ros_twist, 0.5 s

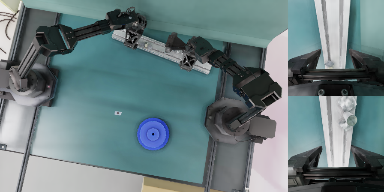R 255 -233 32, -2 -2 -100, 98 -18 -1, 72. L 310 28 37, -1 0 -100, 98 -20 -1, 73. Camera -68 -87 1115, 10 2 -99, 18 -98 0

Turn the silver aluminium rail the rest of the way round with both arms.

right_twist: {linear: {x: -0.047, y: -0.044, z: 0.172}, angular: {x: 0.00, y: 0.00, z: 0.00}}
right_gripper: {position: 0.074}
left_twist: {linear: {x: -0.039, y: 0.056, z: 0.161}, angular: {x: 0.00, y: 0.00, z: 0.00}}
left_gripper: {position: 0.074}
